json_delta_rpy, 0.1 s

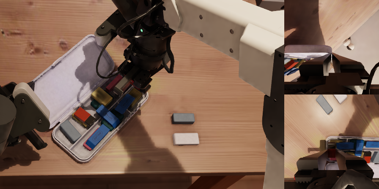R 333 -109 64, 0 -1 -100, -76 65 0, 19. L 311 98 74, 84 -28 -45, 53 57 63, 2. Camera -22 4 696, 45 -16 -88, -6 -99 15

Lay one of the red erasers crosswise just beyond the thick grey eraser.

{"right": {"position": {"x": 0.0, "y": -1.2, "z": 0.5}, "rotation": {"roll": 0.0, "pitch": 0.0, "yaw": 0.6}, "grip": 0.12}, "left": {"grip": 0.00}}
